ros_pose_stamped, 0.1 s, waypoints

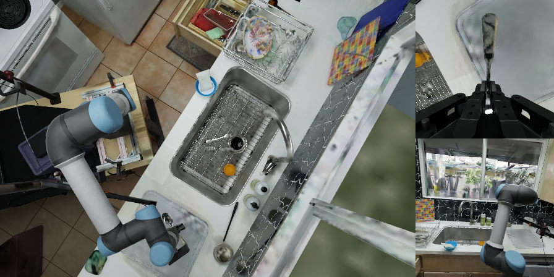R 251 -607 471, 0 0 -100, -95 -33 0, 6. Camera 474 -352 1576, 3 9 -100, 96 -26 0
pose: {position: {x: 0.2510, y: -0.6070, z: 0.4714}, orientation: {x: 0.814, y: -0.580, z: 0.003, w: 0.001}}
gripper: {position: 0.0056}

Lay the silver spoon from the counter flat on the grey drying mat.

pose: {position: {x: 0.1545, y: -0.7009, z: 0.4033}, orientation: {x: 0.880, y: -0.474, z: 0.002, w: 0.001}}
gripper: {position: 0.0000}
